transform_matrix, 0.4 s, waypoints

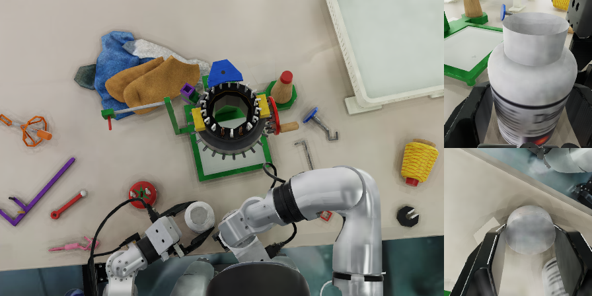R 158 9 20, 0 -1 -100, -50 86 -1, 38. L 193 76 45, 51 -83 -21, -85 -52 0, 56. Camera 90 39 927, 26 -1 -96, -4 -100 0
right matrix: -0.863 -0.505 0.005 0.158 -0.505 0.863 -0.011 0.009 0.002 -0.012 -1.000 0.020; gripper: 0.038
left matrix: 0.113 -0.852 0.511 0.193 -0.181 -0.523 -0.833 0.076 0.977 0.002 -0.213 0.045; gripper: 0.056

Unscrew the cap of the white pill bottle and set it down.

right matrix: -0.853 -0.522 -0.006 0.154 -0.522 0.853 -0.011 0.008 0.011 -0.006 -1.000 0.015; gripper: 0.000
left gripper: 0.016
